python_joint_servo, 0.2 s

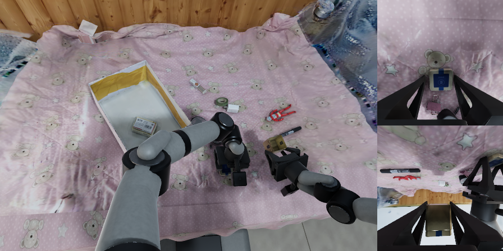R joints -62 69 -112 -107 -111 29 -22, 373 -217 116, 81 23 -54, -28 96 0, 47. L joints -53 -2 -83 -56 -31 -35 -67, 352 -83 14, -23 4 -97, -1 100 4, 61. Camera 116 117 856, 43 -8 -90, -6 -100 6
right.servo_j([-1.078, 1.208, -1.955, -1.873, -1.946, 0.514, -0.393])
right.gripper.move(0.047)
left.servo_j([-0.929, -0.040, -1.449, -0.970, -0.542, -0.604, -1.166])
left.gripper.move(0.061)

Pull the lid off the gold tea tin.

right.gripper.move(0.034)
left.servo_j([-0.927, -0.040, -1.446, -0.971, -0.539, -0.605, -1.167])
left.gripper.move(0.062)
